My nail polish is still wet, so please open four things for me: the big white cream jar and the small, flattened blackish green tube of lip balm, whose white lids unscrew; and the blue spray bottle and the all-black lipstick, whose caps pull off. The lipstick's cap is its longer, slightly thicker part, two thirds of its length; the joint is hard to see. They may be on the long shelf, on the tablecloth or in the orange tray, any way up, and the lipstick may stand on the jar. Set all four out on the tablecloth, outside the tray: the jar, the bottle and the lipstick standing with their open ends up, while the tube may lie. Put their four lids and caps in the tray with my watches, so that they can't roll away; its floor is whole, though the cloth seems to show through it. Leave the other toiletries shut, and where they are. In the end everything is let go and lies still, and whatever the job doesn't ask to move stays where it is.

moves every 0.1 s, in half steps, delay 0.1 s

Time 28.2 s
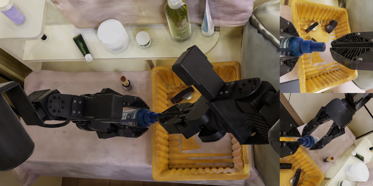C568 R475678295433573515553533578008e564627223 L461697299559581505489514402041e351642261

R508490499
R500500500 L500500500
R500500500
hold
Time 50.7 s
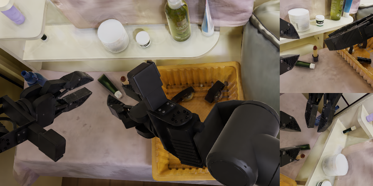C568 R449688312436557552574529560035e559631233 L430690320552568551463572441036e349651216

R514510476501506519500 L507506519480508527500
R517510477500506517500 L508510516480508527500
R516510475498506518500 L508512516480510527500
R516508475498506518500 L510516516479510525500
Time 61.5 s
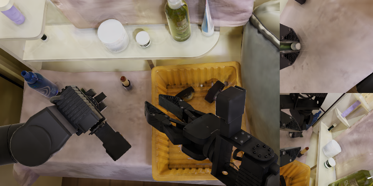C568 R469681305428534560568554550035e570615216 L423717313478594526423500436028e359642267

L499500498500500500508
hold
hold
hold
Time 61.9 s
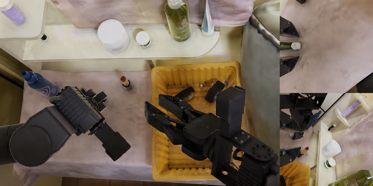C568 R469681305428534560568554550035e570615216 L423717313478594526423500436042e358642267

hold
L500486500
L500470500
L495466508493500494500
L492472514488500490500
L489474523490498489500e473464519
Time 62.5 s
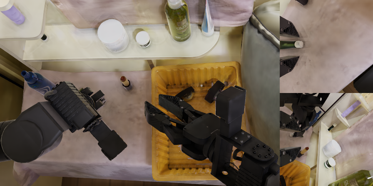C568 R469681305428534560568554550035e570615216 L422713312480596522423499436042e356640268

L495484515495500493500e483472519
L493488515498500494500
L495492508493500492500
L490488514490500491500
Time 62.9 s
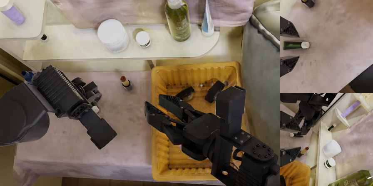C568 R469681305428534560568554550035e570615216 L421711314486598516423499436042e352635271

L491488516490500491500
L493492515496498495500
L494494513498498494500e492480512
L495494508493500494500e488476513
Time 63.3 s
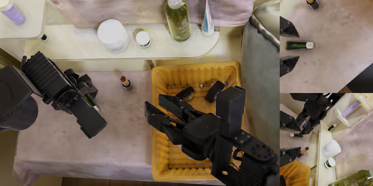C568 R469681305428534560568554550035e570615216 L420709315492599510423500436042e350632271

L492492512
L497496510
hold
hold
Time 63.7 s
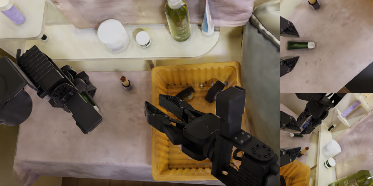C568 R469681305428534560568554550035e570615216 L419709316493599508423500436042e349630272

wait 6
L503514501497500497494
L503526501493498492494
L502530499490498491494
L502528499491498493500
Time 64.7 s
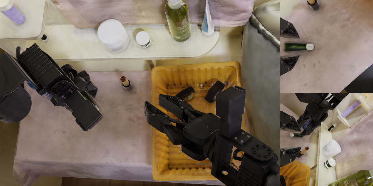C568 R469681305428534560568554550035e570615216 L420712317497600504423501436037e349630272

L500524500492498496500
L502518499
L502514499497500499500
L503514497
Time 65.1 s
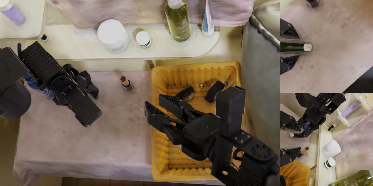C568 R469681305428534560568554550035e570615216 L420716317500600500424500435036e349631272

L503512497
L503512497
L500516496
L500512496
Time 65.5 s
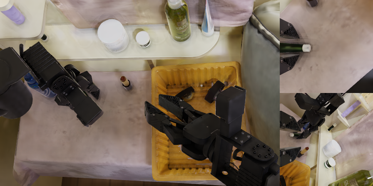C568 R469681305428534560568554550035e570615216 L420718317500600500424500435036e350631272

L500506496499502498494
L503502497499502498494
L499502496498500501489
L499502498498500501489
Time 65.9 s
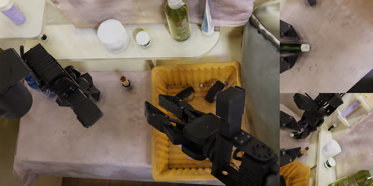C568 R469681305428534560568554550035e570615216 L420719317501600500424501435030e350632272

L501502497500500500489
L499502496500500500489
L499502496500500500489
L499502496498500501490
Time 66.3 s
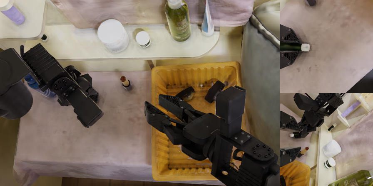C568 R469681305428534560568554550035e570615216 L420719317501600500424501435018e350632272

L499502498498500501490
L499502498500500500494
L499502498500500500494
L499502498500500500494
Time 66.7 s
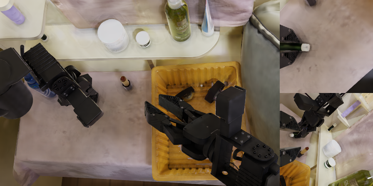C568 R469681305428534560568554550035e570615216 L420719317501600500424501435017e350632272

L499502498500500500504
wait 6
L499496498
L499488498
R496502501495500504500 L502474499
R490504502489502506500 L506462504
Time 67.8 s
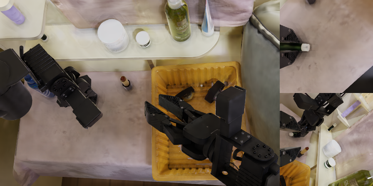C568 R469681305428534560567555549035e570616216 L420718316501600499424499435017e350632272

R482506502483504511500 L534456505499492492500
R475504503478504515500 L558458500496484484500
R481502505484502510500 L555468499496486484500
R479500506483502511500 L554468497496484482500
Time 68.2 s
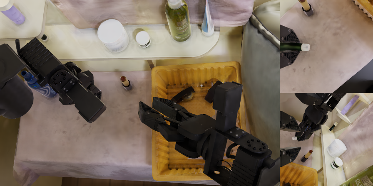C568 R465683304426536557563566540035e569618217 L426711315507600496429502430017e350632272

R476506505476504515500 L557464498495482481500
R483502506484504510500 L545470501497488486500
R483504506486504509500 L529468504497488486500
R480506503481502511500 L525462504496486482500
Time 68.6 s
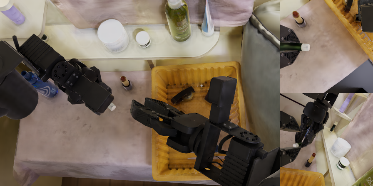C568 R460683305424537554558576529035e568621219 L435706314517598493437506423017e352634272

R481506505483502511500 L521462509496486484500
R486502507486504507500 L512468508498488488500
R489502504488502507500 L507470508498490490500
R491502503491502505500 L503474509499492492500
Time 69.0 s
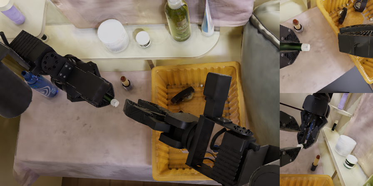C568 R456684305423538551552583518035e566625220 L438701314527596491445508417017e351634270

R493502505493502505500 L503478509500492494500
R492502503491502505500 L503480509500492494500
R497502503494500502500 L505484507500496494500
R495502504494500502500 L503482508500496496500
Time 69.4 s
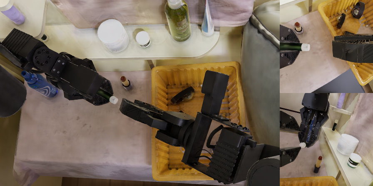C568 R455685305422538549549586512035e565626221 L438698314531595491449508414017e350634269

R495504504493502505500 L503480508500494494500
R497502503 L503484508500496496500
L501490508
L502492506
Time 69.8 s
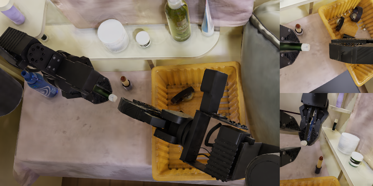C568 R454685305421538548547588509035e564627221 L438696314534594491452509413017e349634269

L502492506
L502494506
L503494508
L502494506
L501496504
hold
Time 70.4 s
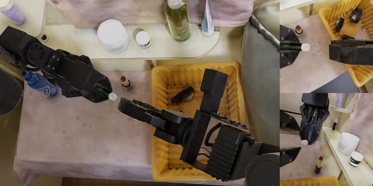C568 R454685305421538548547588509035e564628221 L438695315534594491452509413017e349634269

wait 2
R486508507
R472516517499502498500
R477512513
R478508510
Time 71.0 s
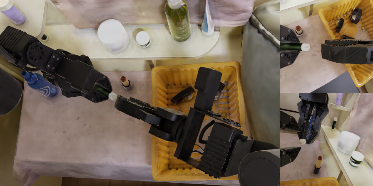C568 R451687308422538549548587508035e561631223 L438695315534594491452509413017e349634269

R481512511
R478512510
R482510509499502498500
R487506505
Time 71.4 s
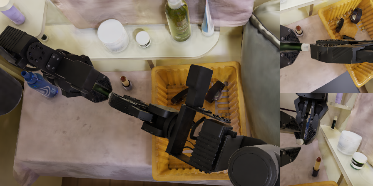C568 R447689310422539549549587508035e558635224 L438695315534594491452509413017e349634269

R489504504
R489506506
R491506505
R491506503
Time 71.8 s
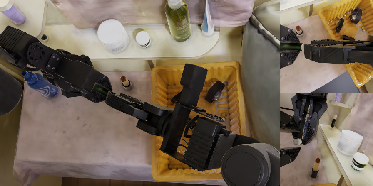C568 R445690311423539550549587508035e556637225 L438695315534594491452510413017e349634269

R489508506
R490506502
R496502500502500499470
R499502498502500499470
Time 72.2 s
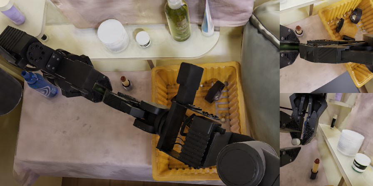C568 R443691312423539550549587508032e555639226 L438695315534594491452510413017e349634269

R499500498500500500478
R499500496498500501491
R499500496498500501491
R499500496500498500491
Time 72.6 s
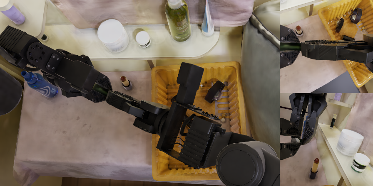C568 R444691312423539550549587508016e555639226 L438695315534594491452510413017e349634269

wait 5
R498502501 L500500500500500500490
R499502503
R501502502537482478490
R501500502573464454490
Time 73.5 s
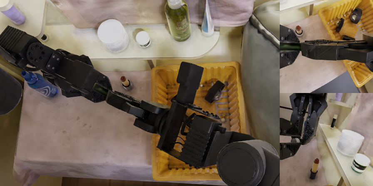C568 R443691312422539550552584515016e555638227 L438695315534594491452509413017e349634269

R502500499582458446490
R502500499584458446490
R504500500584460446490
R504500500582460446490
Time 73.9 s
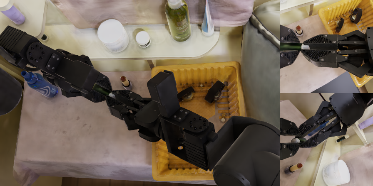C568 R443690312422539550562533571016e557635229 L438695315534594491452509413017e349634269

R504500500582458446490e504494505
R504500500582458446490e504494505
R510498498547478470490
R515496494511496494490
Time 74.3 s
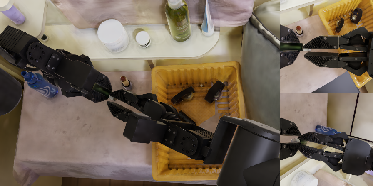C568 R444690312422539550538467586016e558633231 L438695315534594491452510413017e349634269

R517494494
R511496496
R512496498
R512492498
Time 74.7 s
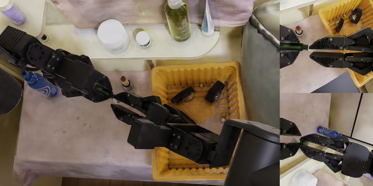C568 R446690310423539549537464586016e560631230 L438695315534594491452510413017e349634269

R512490498
R511488500
R506490504
R503492508
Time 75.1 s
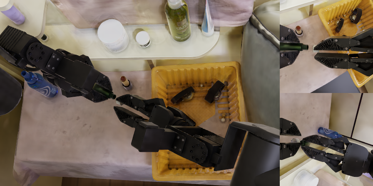C568 R448689309423540549537465586016e561630229 L438695315534594491452510413017e349634269

R502492506
R502492506
R500494506
R500496504
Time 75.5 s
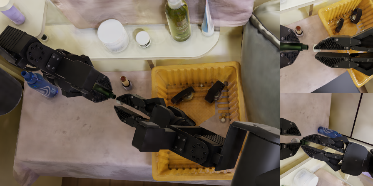C568 R448689309423539550537464586016e561629229 L438695315534594491452510413017e349634269

hold
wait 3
R516504498496500495490 L502506495502496499490
R532510495491502488490 L507512489503494501490
R554516491484504478490 L512524474503490503490
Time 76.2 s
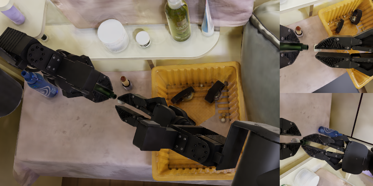C568 R450689309424542549537465586016e562628229 L439695315534594493453510412017e349635268

R564516487480506475490 L518534463504486505490
R549506493487504481490 L517528464501490504490
R548508491487502481490 L518528463501488504490
R559518487483504476490 L517534464504482505490
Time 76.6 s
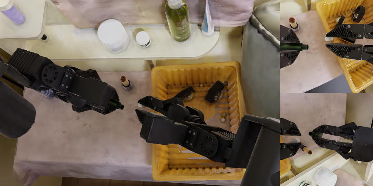C568 R461693306433558546535471589016e567621228 L441700310532595499461512409017e351638266

R551512494487504481490 L519532459501488504490
R548512491487504481490 L514528463501488504490
R560522484483506476490 L512526468504482505490
R549516488486504480490 L512524464503486503490
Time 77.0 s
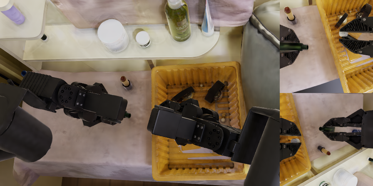C568 R472698304445573540535477591016e569616229 L444706304528596505472513405017e356643264

R548518486487504481490 L511520466504488505490
R556526484484504478490 L505520468504484505490
R552524485484504480490e497506503 L509516467501488504490
R548522486485504482490e495510504 L505516473501488504490
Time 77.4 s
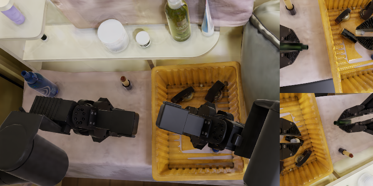C568 R484703300458585532534482592016e569614230 L446710298524596511482516403017e360647262

R546528481484504480490 L505516479503490503490
R544526482485504482490 L503516480501492504490e521522477
R524514491492502490490 L501512485501494504490e516520475
R515520494495502493490 L500514489
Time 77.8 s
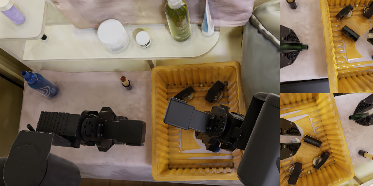C568 R493708297469592525535487593016e568616231 L447712295521597515488518402017e364650259

R511528494496500495490 L499514496
R510528492495500498490 L497512499
R509522495497500497490 L497510499e503514473
R507518495 L497508499e503516469
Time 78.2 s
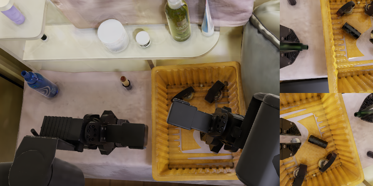C568 R495712296472593523535488593016e567618232 L447714294521597515489518402017e365652257

R504514494497500497490 L498510494
R502514495 L499508498
R499514498 L500508500
R501516497 L498510501e504512475
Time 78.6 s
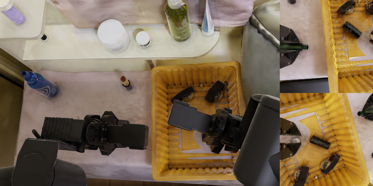C568 R496715296474594522535488593016e567619233 L447715294521597515489518402017e366654253

R500512496 L497508499e504514471
R500508496 L498508494
R499504498 L499504498
hold
